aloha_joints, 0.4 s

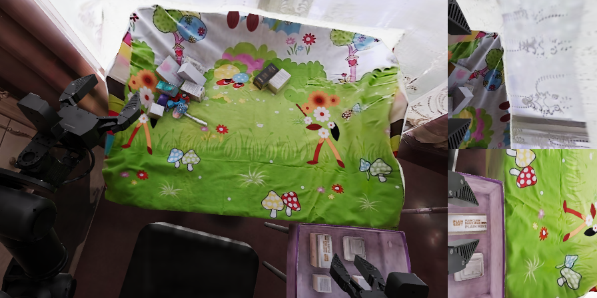R joints -39 -136 91 -152 -84 4 -10, 221 -399 199, 49 9 -87, 17 -98 0, 48. L joints 6 9 13 -155 13 69 -9, 487 237 351, 96 -13 -26, -14 -99 -2, 108. Camera 243 -72 856, 27 6 -96, 25 -97 1
[0.099, 0.159, 0.229, -2.712, 0.224, 1.210, -0.155, 1.00, -0.673, -2.377, 1.580, -2.659, -1.465, 0.062, -0.171, 0.44]

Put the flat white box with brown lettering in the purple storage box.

done
